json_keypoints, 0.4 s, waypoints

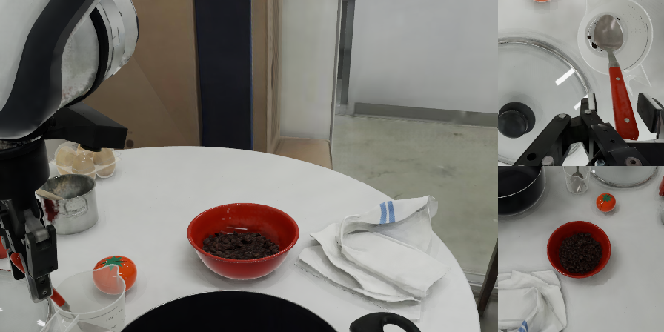R 669 155 131, 1 -4 -100, -97 25 -2, 42. Camera 210 422 485, 51 -75 -42, -82 -57 0
{"arm": {"points": [667.7, 160.0, 250.7, 699.4, 147.4, 131.5, 639.1, 163.2, 130.1]}}

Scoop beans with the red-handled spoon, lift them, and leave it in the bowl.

{"arm": {"points": [666.8, 159.1, 252.5, 696.3, 147.3, 133.2, 640.1, 161.9, 132.0]}}
